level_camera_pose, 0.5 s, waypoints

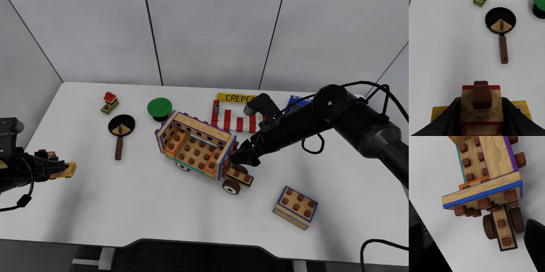R 96 487 295, -57 82 12, 62 32 71, 88. L -331 450 240, -5 80 60, 100 0 8, 31. Camera 695, 0 83 56, 100 0 0
R524622324443582512562532571088 L417613310495580560600500508031

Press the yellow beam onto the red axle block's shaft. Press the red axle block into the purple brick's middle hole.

R524625325454586521550506586088 L415611311493577563599501510000
